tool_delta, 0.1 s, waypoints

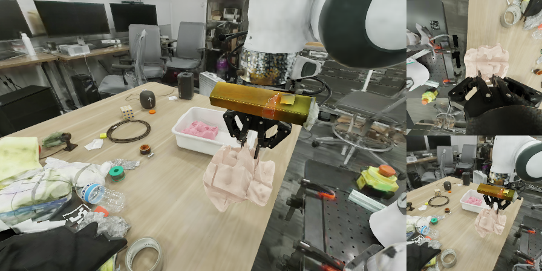R 112 268 317, 2 100 1, -89 2 46, 28. Camera 545, 1 58 81, 100 -2 0

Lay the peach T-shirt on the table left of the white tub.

R515501522498502494472
